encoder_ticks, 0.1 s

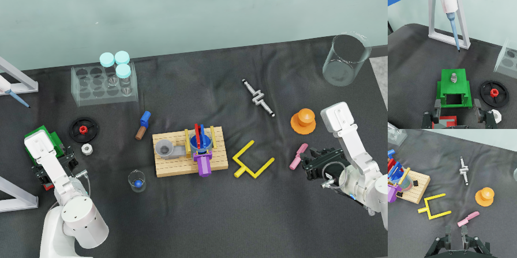R joints 49 75 -65 -125 95 35 -31, 444 -209 173, 66 26 -71, 37 -93 0, 17. L joints -4 15 8 -99 -41 34 48, 538 342 84, 77 40 -50, 46 -89 0, 54. Camera 86 69 1083, 44 -5 -90, -11 -99 0
2609,2906,1309,624,3134,2441,1693,17,2008,2224,2139,916,1582,2436,2593,54

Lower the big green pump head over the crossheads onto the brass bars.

2609,2906,1309,624,3134,2441,1693,17,1994,2228,2137,942,1582,2428,2580,55
